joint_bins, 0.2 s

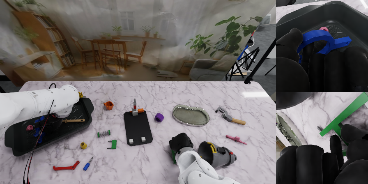R joints -89 -44 40 -109 -96 22 38, 368 -210 16, 1 -18 -98, -100 -2 0, 12, tips -12 -137 183, 2 -159 189, -24 -135 99, -2 -129 88, 10 -129 84. L joints 13 -67 46 -43 38 -52 -43, 447 460 78, -54 84 -6, 38 18 -91, 10, tips -7 148 193, 3 157 181, -23 135 90, -9 132 79, 7 126 76. Camera 96 -11 705, 68 0 -73, 0 -100 1

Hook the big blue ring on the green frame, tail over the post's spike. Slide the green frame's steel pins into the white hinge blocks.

128 128 128 129 128 128 128 45 128 128 128 128 128 128 128 128 128 128 128 128 128 128 128 128 128 128 128 128 128 128 0 128 128 128 128 128 128 128 128 128 128 128 128 128 128 128
